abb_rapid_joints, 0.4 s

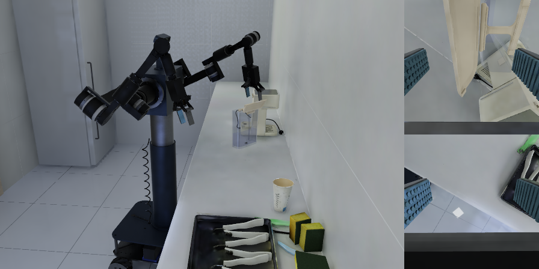R joints 52 -1 -109 101 123 -20, 354 -493 348, 31 -2 -95, 62 -75 22, 84. L joints -29 110 -11 92 -114 -81, 573 167 312, 14 23 -96, -81 58 2, 84. Torso joints 187. Base. Camera 778 -1948 852, -23 91 -34, 97 24 0
T_ROB_R: MoveAbsJ [52.4,-1.1,-109.3,101.0,122.6,-20.3], vmax, fine, tool0;
T_ROB_R: g_MoveTo 84.4;
T_ROB_L: MoveAbsJ [-28.7,110.0,-10.5,91.5,-114.0,-81.0], vmax, fine, tool0;
T_ROB_L: g_MoveTo 84.4;
Set_torso [187.4];
Set_base [0.0,0.0,0.0];

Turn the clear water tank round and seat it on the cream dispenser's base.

T_ROB_L: MoveAbsJ [-26.9,102.3,-23.3,89.9,-112.4,-86.6], vmax, fine, tool0;
